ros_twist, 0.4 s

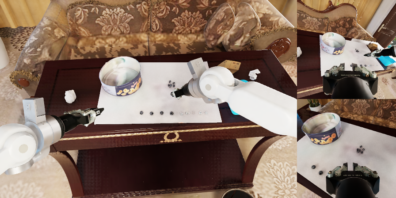R 722 -79 61, 56 30 -77, 44 -90 -3, 16. L 566 197 169, 71 -50 -50, -36 -86 37, 24. Camera 86 58 765, 66 -3 -75, -5 -100 0

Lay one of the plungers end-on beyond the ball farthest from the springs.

right_twist: {linear: {x: 0.066, y: -0.001, z: 0.001}, angular: {x: -0.07, y: 0.09, z: -0.70}}
right_gripper: {position: 0.016}
left_twist: {linear: {x: 0.000, y: 0.000, z: 0.000}, angular: {x: 0.00, y: 0.00, z: 0.00}}
left_gripper: {position: 0.025}
